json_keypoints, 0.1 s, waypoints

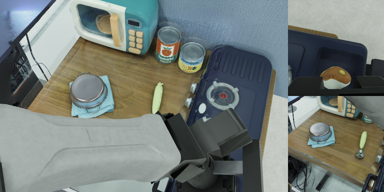R 182 -212 47, 10 -45 -89, -98 -20 -1, 14. Camera 23 -163 603, 49 20 -85, 37 -93 0
{"arm": {"points": [170.3, -157.6, 153.4, 198.8, -208.5, 47.1, 165.7, -215.1, 46.8]}}

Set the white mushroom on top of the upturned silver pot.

{"arm": {"points": [173.4, -142.2, 206.5, 206.3, -198.7, 104.6, 175.8, -204.8, 102.9]}}
